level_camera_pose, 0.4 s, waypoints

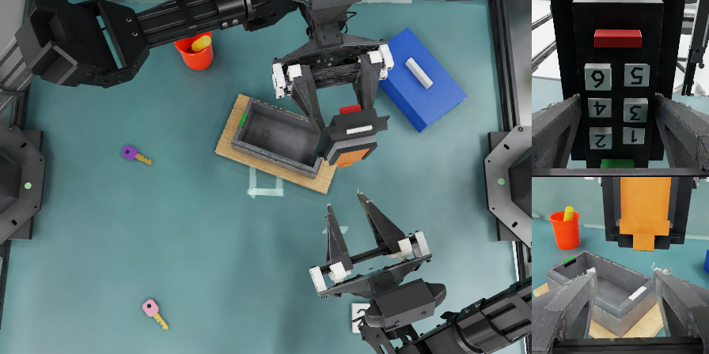R 105 618 92, -32 2 95, 95 -1 32, 38. L 96 565 187, 19 0 -98, -98 -1 -19, 48. Camera 769, -1 98 21, 100 1 0
R526655273468502595595499532038 L524641297519500402402499481048

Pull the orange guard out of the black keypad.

R526653277473500596596501527039 L524643297519497402402498481004
